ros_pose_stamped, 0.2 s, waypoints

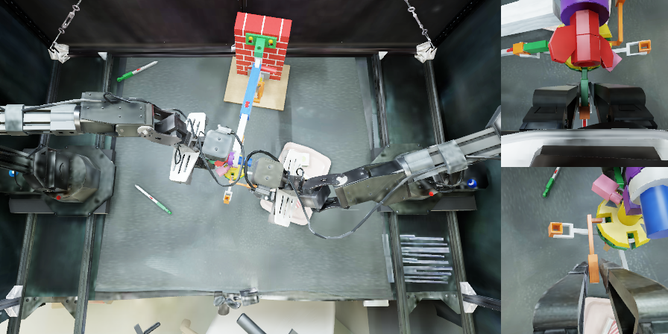R -52 -26 215, 17 70 -69, 97 -24 0, 8. L 9 69 196, -14 -45 -88, -97 23 4, 7. Camera -165 -10 877, 23 -1 -97, -1 -100 1
right_pose: {position: {x: -0.0518, y: -0.0257, z: 0.2154}, orientation: {x: -0.724, y: -0.566, z: -0.309, w: 0.244}}
right_gripper: {position: 0.0077}
left_pose: {position: {x: 0.0095, y: 0.0693, z: 0.1955}, orientation: {x: 0.605, y: -0.758, z: 0.138, w: 0.203}}
left_gripper: {position: 0.0073}

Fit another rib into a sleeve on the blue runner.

right_pose: {position: {x: -0.0519, y: -0.0259, z: 0.2153}, orientation: {x: -0.724, y: -0.566, z: -0.309, w: 0.244}}
right_gripper: {position: 0.0000}
left_pose: {position: {x: 0.0255, y: 0.0652, z: 0.1935}, orientation: {x: 0.494, y: -0.834, z: 0.107, w: 0.222}}
left_gripper: {position: 0.0000}
